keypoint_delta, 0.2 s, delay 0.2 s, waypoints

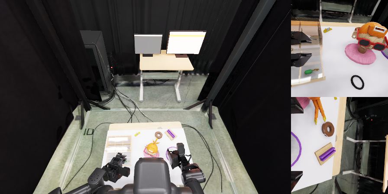R 262 1059 414, -11 57 82, 99 -3 15, 105. L -146 1077 335, 39 66 64, -5 71 -71, 22. Camera 1211, 2 73 68, 100 -2 0

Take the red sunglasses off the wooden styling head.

L493526514495477535493459529
